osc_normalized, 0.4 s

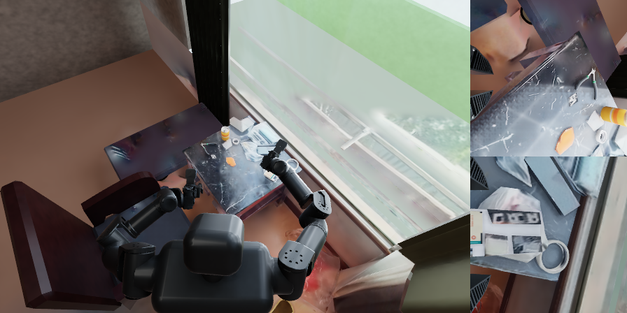R 628 -292 149, 41 -29 -86, -58 -81 -1, 90. L 490 149 133, 64 -3 -77, -5 -100 0, 19. Camera -100 -40 1354, 54 -1 -84, 2 -100 3

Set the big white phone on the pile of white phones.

done
